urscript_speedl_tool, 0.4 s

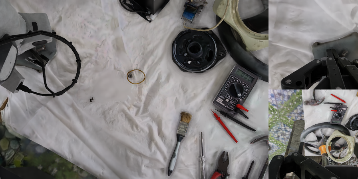R 299 500 -47, 20 90 40, -89 0 45, 88. L -271 866 260, -1 100 0, -85 -1 53, 4. Camera 886, 0 98 20, 100 0 0

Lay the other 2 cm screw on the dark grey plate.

speedl(in_tool([0.000, 0.000, 0.000, 0.00, 0.00, 0.00]), a=5) # right
rq_move(0) # right
speedl(in_tool([-0.001, 0.000, 0.000, 0.00, 0.00, 0.00]), a=5) # left
rq_move(254) # left
